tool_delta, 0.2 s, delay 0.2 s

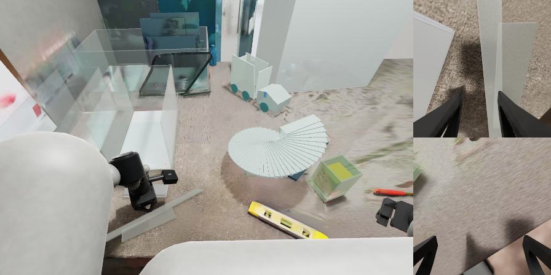R 495 552 211, 22 91 35, 85 0 -53, 89. L -198 608 300, 3 100 -8, 42 -8 -90, 37. Base. Camera 650, -1 71 70, 100 2 0

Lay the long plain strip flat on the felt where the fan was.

R500500500 L502509507499501493501 B500500500
